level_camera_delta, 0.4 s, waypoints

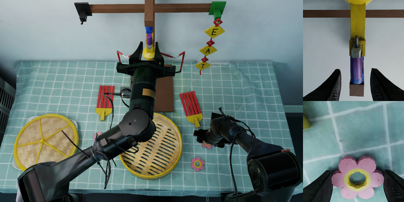R 223 934 239, 0 100 1, 97 1 -26, 56. L -13 479 370, 10 6 99, -100 0 10, 31. Camera 949, -1 91 41, 100 1 0

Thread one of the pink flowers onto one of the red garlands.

R465431485497519516489 L479572413463512472501
